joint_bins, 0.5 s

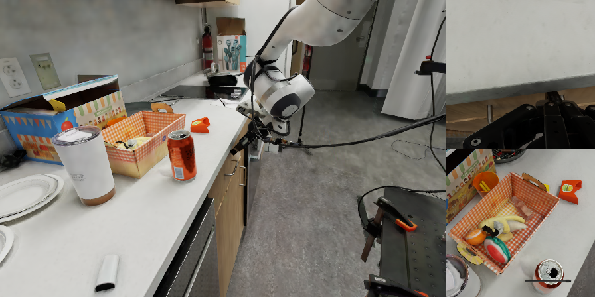R joints 1 39 -17 -109 104 151 69, 682 -146 133, 63 21 -75, 18 -98 -13, 1. Camera 301 501 547, 49 -73 -47, -84 -54 -3

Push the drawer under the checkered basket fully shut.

126 128 131 129 124 129 132 0
